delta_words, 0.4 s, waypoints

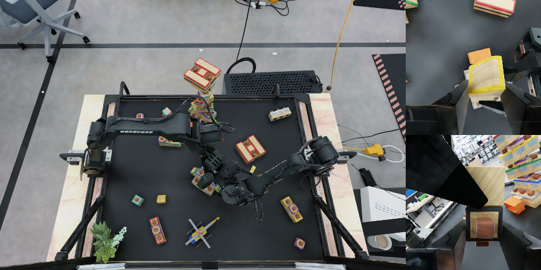R 12 867 289, -61 10 79, 71 52 48, 31. L 11 833 305, 32 95 5, 66 -18 -73, 31. Camera 1010, 0 91 41, 100 0 0

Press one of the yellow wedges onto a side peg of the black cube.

R left 1 down 3 near 2 tipaway 0 close 31 L down 2 away 2 ccw 1 open 14
